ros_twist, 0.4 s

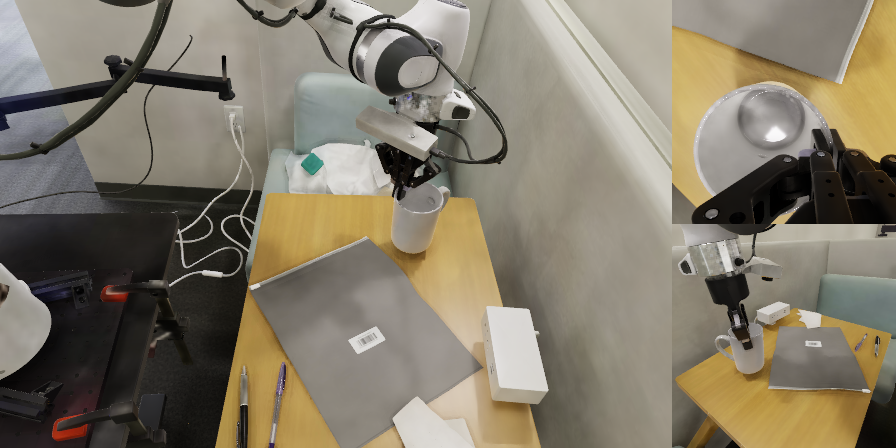R 607 280 127, -12 -8 -99, -71 70 3, 6. Camera 435 -380 713, 5 70 -71, 100 -8 0

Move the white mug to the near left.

twist: {linear: {x: -0.040, y: 0.012, z: 0.004}, angular: {x: 0.00, y: 0.00, z: 0.69}}
gripper: {position: 0.000}
